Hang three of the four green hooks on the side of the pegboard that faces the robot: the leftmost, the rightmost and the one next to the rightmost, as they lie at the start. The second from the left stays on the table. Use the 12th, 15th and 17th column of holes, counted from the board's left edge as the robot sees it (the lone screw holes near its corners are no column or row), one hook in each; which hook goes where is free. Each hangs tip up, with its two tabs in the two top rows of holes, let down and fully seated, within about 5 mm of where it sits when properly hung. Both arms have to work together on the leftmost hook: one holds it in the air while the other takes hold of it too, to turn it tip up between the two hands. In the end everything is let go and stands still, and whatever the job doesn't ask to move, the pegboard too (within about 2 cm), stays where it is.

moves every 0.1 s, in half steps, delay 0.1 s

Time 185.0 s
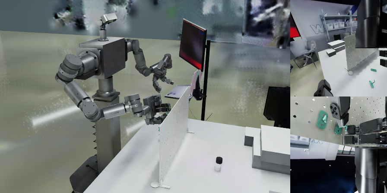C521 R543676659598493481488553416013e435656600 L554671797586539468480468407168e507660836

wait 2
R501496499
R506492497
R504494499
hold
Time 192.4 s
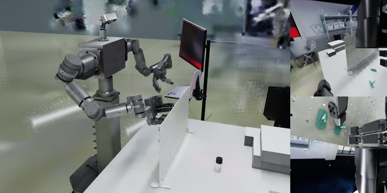C521 R544676659598492482489554416035e436656602 L554671797586539468480468407168e507660836

R480500508
R480500508
R480500508
R486500505
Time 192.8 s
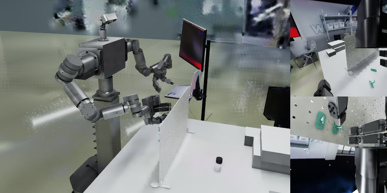C521 R540676661598492482489554416035e433658602 L554671797586539468480468407168e507660836

R489500505
R487500507
R486500505
R487500504
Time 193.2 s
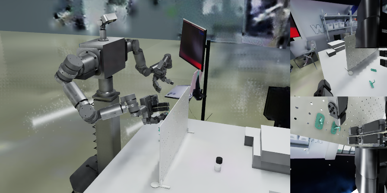C521 R538676661598492482489554416035e430659601 L554671797586539468480468407168e507660836

R490500504e490508510
R490500504e491508511
R491500503
R493500504
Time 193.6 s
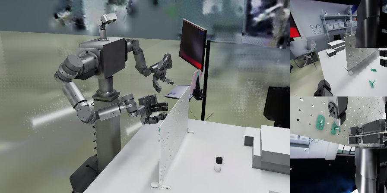C521 R535676662598492482489554416035e428660602 L554671797586539468480468407168e507660836

R494500503
R494500503
R494500503
R494500503
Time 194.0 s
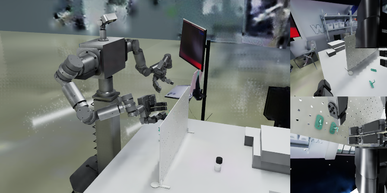C521 R534676663598492482489554416035e427661602 L554671797586539468480468407168e507660836

R494500503
R496500501
R496500501
R494500503
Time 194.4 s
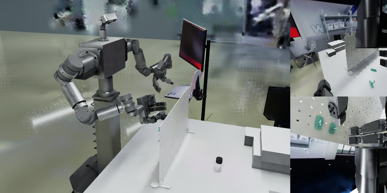C521 R533676663598492482489554416035e426661602 L554671797586539468480468407168e507660836

R494500503
R496500501
R496500501
R494500503
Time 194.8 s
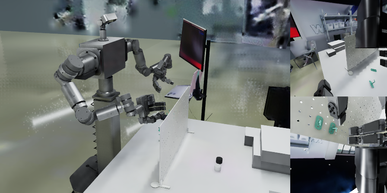C521 R532676663598492482489554416035e425662602 L554671797586539468480468407168e507660836

R496500501
hold
hold
hold
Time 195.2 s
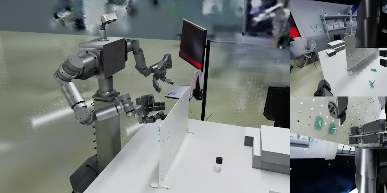C521 R532676664598492482489554416035e424662602 L554671797586539468480468407168e506660836

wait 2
R497500503506502503500 L496508493501500501469
R494500503510502507500 L491516484501498504469
R493502501510502507500 L489518480501498504491
R494500503511502506500 L489518483501498504500e473508518
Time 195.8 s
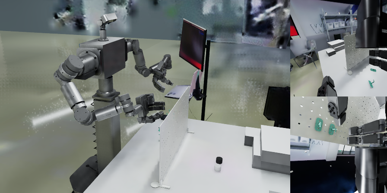C521 R531676664598497480486557419035e423662603 L553674794586540469482468407138e504661836

R493502504511502506500 L489520483501498504500e471506525
R496502501508502506500 L488520487
R494502503508502506500 L491516487501498504475
R494500503511502506500 L491518484503496506475
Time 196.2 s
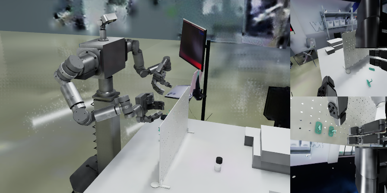C521 R530676664598503479482562424035e422663603 L551677791585543471484468406122e500663837

R493502501512502507500 L489518480501498504492
R493502501511502506500 L489518480501498504500e480506505
R494502503511502506500 L489520483501498504500e481504506
R494502503508502506500 L489516486501500504500
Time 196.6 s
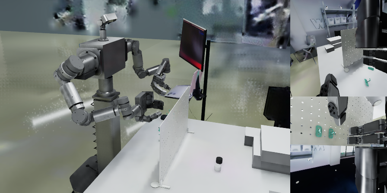C521 R528676665597508478478567429035e420664604 L550681787585546473487469406113e497664836

R496502501508502506500 L491514484501498504475
R494502503510502507500 L492518483501498504475
R494502503512502507500 L489520483501498504493
R494502503511502506500 L488518481503498506500
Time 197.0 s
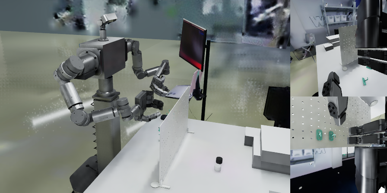C521 R527677665596515477473571435035e419665605 L548684784583549475489470405088e495665835

R494502503510502507500 L489518480501498507500
R494500503508502506500 L493516484
R496502501510502505500 L492516486501498504475
R494502503511502506500 L489518483501496504475
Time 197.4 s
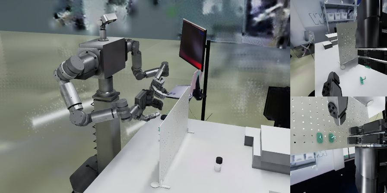C521 R526677665595522477469575441035e417665606 L546688780582553477492470405072e492667832

R494502503511502509500 L489518480501498504492
R494502503511502506500 L489518480503498506500
R494502503511502506500e491506517 L491518481501498504500
R494504503508502506500e492506515 L492514486500498503500
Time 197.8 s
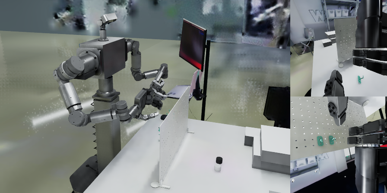C521 R525677666593528478465577447035e416666607 L544692776581555479495471404063e490668830

R494500503508502506500 L492516486501498504475
R494502503511502506500 L491518481503498506475
R496502501511502506500 L489518480503498506493
R494504503511502509500 L491518481500498506500
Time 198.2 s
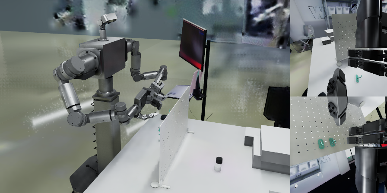C521 R524678666592534479460579454035e414667610 L542696772579559481497473404038e487668827

R494502503512502507500 L491520481500498506500
R496502501510502505500 L493516484501498504500
R496502501508502506500 L491514484503498506500
R494502503510502507500 L492516483503496506500
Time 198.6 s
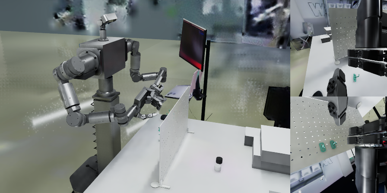C521 R523679667589541481455580461036e413667611 L540699769577562483500473404038e485669825

R494502503511502506500 L491518481501496504500
R496502504511502506500 L489520480503498506500
R494504503511502509500 L489520480501498507500
R496502501508502506500 L493514484
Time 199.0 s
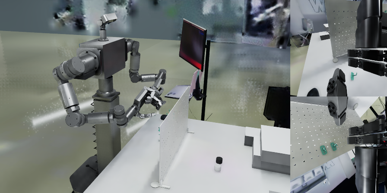C521 R522679667587546483451581467036e411668612 L538703765575565486503475403038e484669822

R496502501510502505500 L493514484501498504500
R494502503511502506500 L492518483503496506500
R494504503510502507500 L491520481503496506500
R496504504510502507500 L491520481501498507500
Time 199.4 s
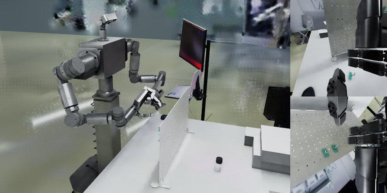C521 R520680668584552485446580475036e410668613 L537707761573568488507476403038e482670820

R496502504512502507500 L492518480501498507500
R496502501510502505500 L493514484503498506500
R496502501508502506500 L493514484503498506500
R494502503510502507500 L492520483503496506500
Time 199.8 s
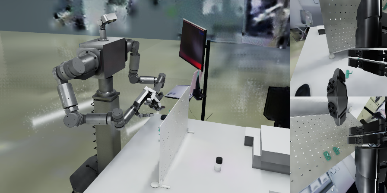C521 R520680668581557488442579482036e408669615 L535711758569572491509479403038e481670817

R494502503511502506500e492502518 L492520483501496507500
R494504503511502506500e492502518 L492520483501496507500
R497504503512504507500 L494520481503496506500
R497502503508502506500 L493516484503498506500
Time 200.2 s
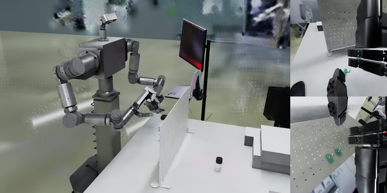C521 R519680669579561491438578488036e407669617 L534715755566575494513480403038e480669815

R496502501508502506500 L493516487501498507500
R496504501511502506500 L493518484501496507500
R494504503511502506500 L492520483501496507500
R494504503511502509500 L492522483503496509500
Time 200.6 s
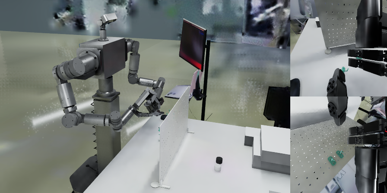C521 R518681669575566495434575496036e405669619 L532719751562579497517483403038e480669812

R496504504511502509500 L493522484503496509500
R497502503510502505500 L495516486503498506500
R496502501510502505500 L496516487503496506500
R494504503512502507500 L495520486503496509500
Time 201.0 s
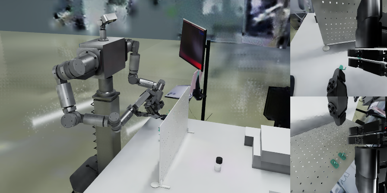C521 R517682669572570499430572503036e404669621 L531724748558582500521486403038e480669809

R494504503512502507500 L493524487502496511500
R494504503512502507500 L495524486504494510500
R494504503512502507500 L496520487503496509500
R496504504511502509500 L496522490501498507500
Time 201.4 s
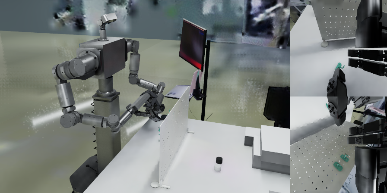C521 R516682670568573504427568509036e402670622 L530728746552585504524489404038e481668807

R497504503511504509500 L499526493501496504500
R496504501512504507500 L496526493501496504500
R494504503512502507500 L496526493503498506500
R494504503512502507500 L497524494503498506500
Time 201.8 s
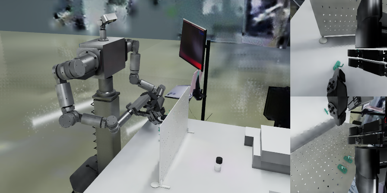C521 R515683670563577510423561517036e400670625 L530734744548588506527492404038e483668806

R493508504519504512500 L500512497
R490512507528506518500
R490512507532506519500
R490510507531506518500
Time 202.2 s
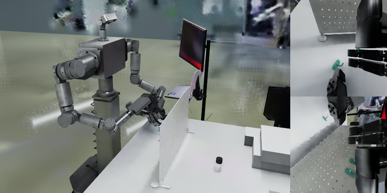C521 R513685671555581523417547531036e398669628 L529736744546588507528493404038e484667805

R493508504517504512500
R493508504515502510500
R493508504521504513500e491496525
R494508503518504510500e492496527
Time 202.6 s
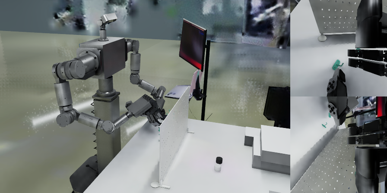C521 R512687672547581534414533539036e395669631 L529736744546588507528493404038e484667805

R494506503517504509500
R496506504515504510500
R496508504517504512500
R497506503514502509500
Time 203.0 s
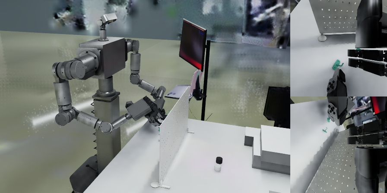C521 R511688673542580543413521545036e394668635 L529736744546588507528493404038e484667805

R497504503512502507500
R497504503511502506500
R496506501511502506500
R496506501510502507500
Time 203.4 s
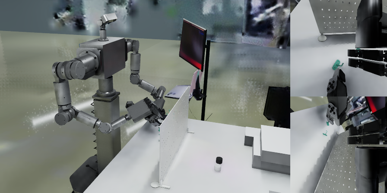C521 R510689673539578548413514547036e393668637 L529736744546588507528493404038e484667805

R497504503508502506500
R497502503508502503500
R499502501506502503500
R499504501507502504500
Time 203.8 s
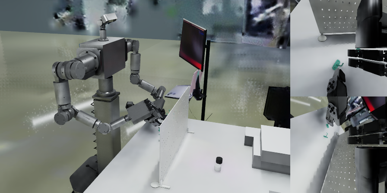C521 R509690674537577552413508549036e392667638 L529736744546588507528493404038e484667805

R499504501508502506500
R499502501508500506500
R499504501507500504500
R499504501507502504500
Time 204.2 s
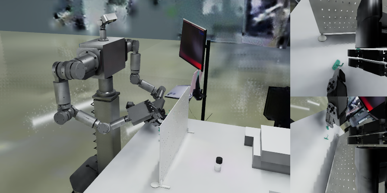C521 R509691674534575557414501550036e391667639 L529736744546588507528493404038e484667805

R496504501508502506500
R497504503508502506500
R499502501506502503500
hold
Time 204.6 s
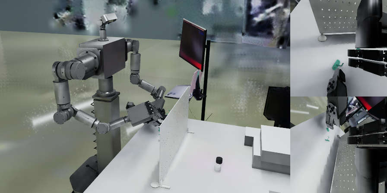C521 R509692674532573560414495552036e390667640 L529736744546588507528493404038e484667805

hold
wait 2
L501510499
L503520497
L504522499500502500500
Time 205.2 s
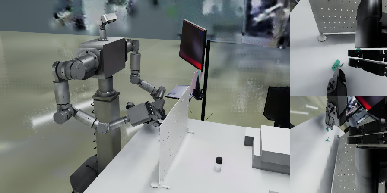C521 R509692674532573560415495552036e390667640 L530737743547588507528493404038e485667805

L504518499
L504516499
L503516500501502499500
L504514502
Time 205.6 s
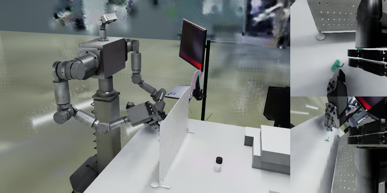C521 R509692674532573561415495552036e390667640 L530742743547588506526493404039e488666804

L503512500
L503512500
L503510500
L503506500
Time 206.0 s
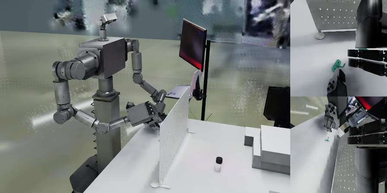C521 R509692674532573561415495552036e390667640 L531744742547588506526493404039e490666804

L501506501
L503508503
L504508502
L504506502
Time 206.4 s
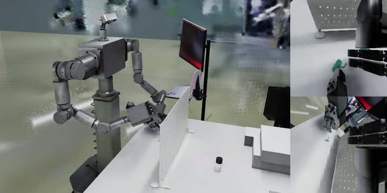C521 R509692674532573561415495552036e390667640 L531745743547588506526493404039e492665804

L501504501
L501504501
L501504501
L503504500
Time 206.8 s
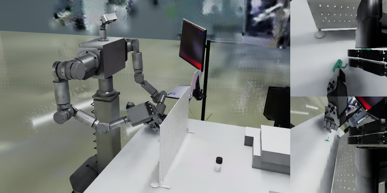C521 R509692674532573561415495552036e390667640 L532746743547588506526493404039e493665804

L503506500
L501504501
L501504501
L501504501
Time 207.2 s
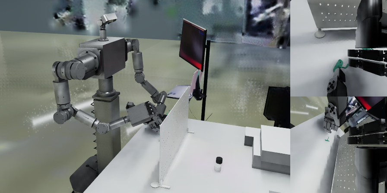C521 R509692674532573561415495552036e390667640 L532747743547588506526493404039e495665804

L501504501
L503504500
L504504502
L501504501
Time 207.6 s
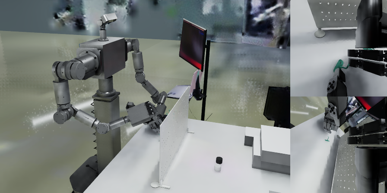C521 R509692674532573561415495552036e390667640 L533748743547588506526493404039e496664804

hold
hold
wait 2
L501502501501500499491
L501504501501500499491
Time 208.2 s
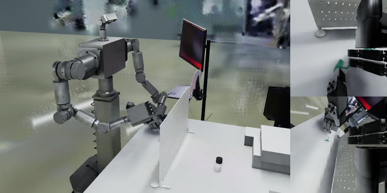C521 R509692674532573561415495552036e390667640 L533749743548588507526493404034e496664804

L500502500500502500489
L500500500500500500492
hold
hold
